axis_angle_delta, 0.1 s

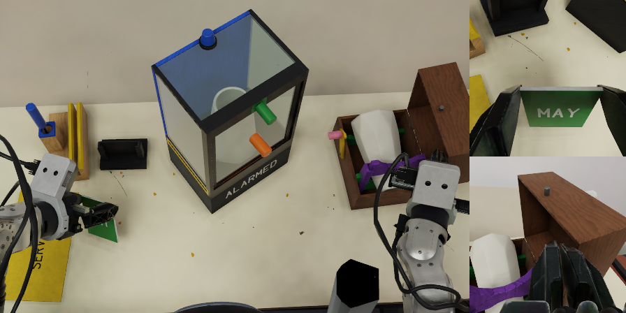R 325 -323 164, 91 -39 -17, -35 -91 19, 2. L 307 186 83, 48 -50 -73, -41 -86 31, 59. Camera -9 2 875, 44 -4 -90, -5 -100 1

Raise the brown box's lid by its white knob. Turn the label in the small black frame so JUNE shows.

right position: -0.2 -1.3 0.1; rotation: 0.64 -0.14 -0.75 3.1; gripper: 0.2
left position: 0.0 0.0 0.0; rotation: 0.65 0.65 0.39 0.1; gripper: 1.8
